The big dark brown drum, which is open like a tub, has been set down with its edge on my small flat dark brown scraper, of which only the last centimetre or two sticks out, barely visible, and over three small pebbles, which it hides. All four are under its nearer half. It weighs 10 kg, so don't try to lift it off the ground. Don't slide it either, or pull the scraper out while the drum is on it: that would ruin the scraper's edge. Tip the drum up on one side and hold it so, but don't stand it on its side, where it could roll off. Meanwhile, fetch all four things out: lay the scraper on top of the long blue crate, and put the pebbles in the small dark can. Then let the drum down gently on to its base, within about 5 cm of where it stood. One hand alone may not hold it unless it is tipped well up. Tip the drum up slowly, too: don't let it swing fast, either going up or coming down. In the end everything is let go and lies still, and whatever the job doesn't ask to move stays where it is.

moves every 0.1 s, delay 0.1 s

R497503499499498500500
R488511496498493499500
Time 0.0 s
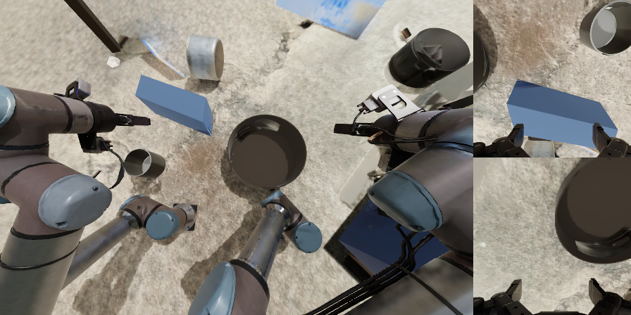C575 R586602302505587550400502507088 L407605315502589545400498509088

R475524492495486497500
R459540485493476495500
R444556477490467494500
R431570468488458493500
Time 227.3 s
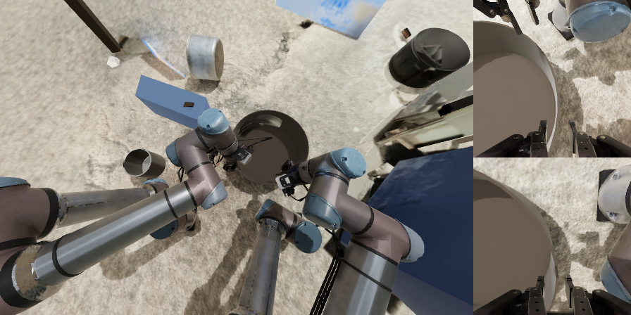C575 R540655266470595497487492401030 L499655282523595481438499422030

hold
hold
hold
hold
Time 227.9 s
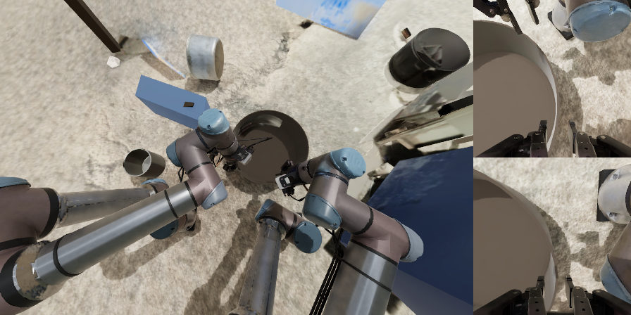C575 R540656266470595497487492401030 L499655282523595480438499422030

done
